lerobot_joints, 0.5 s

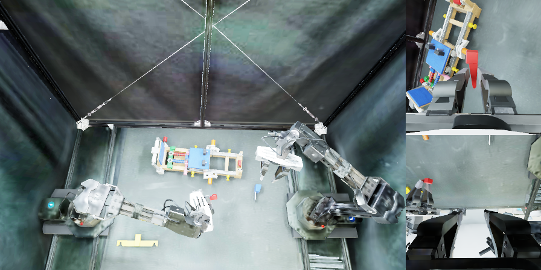R joints -39 -19 7 27 104 68, 68 -219 324, -38 20 -90, -21 -97 -13, 31. L joints -13 22 -6 40 75 140, 28 -23 164, 59 -19 -78, -79 -32 -52, 11. Camera -215 28 1236, 44 -2 -90, 1 -100 3
{"right_j1.pos": -39.4, "right_j2.pos": -19.0, "right_j3.pos": 7.4, "right_j4.pos": 27.1, "right_j5.pos": 104.0, "right_j6.pos": 68.3, "right_grip.pos": 50, "left_j1.pos": -12.5, "left_j2.pos": 22.2, "left_j3.pos": -6.0, "left_j4.pos": 39.8, "left_j5.pos": 74.6, "left_j6.pos": 140.3, "left_grip.pos": 18}

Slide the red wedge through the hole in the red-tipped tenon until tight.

{"right_j1.pos": -39.0, "right_j2.pos": -15.7, "right_j3.pos": 6.6, "right_j4.pos": 29.2, "right_j5.pos": 103.2, "right_j6.pos": 75.2, "right_grip.pos": 50, "left_j1.pos": -12.6, "left_j2.pos": 22.3, "left_j3.pos": -6.0, "left_j4.pos": 39.8, "left_j5.pos": 74.6, "left_j6.pos": 140.3, "left_grip.pos": 0}
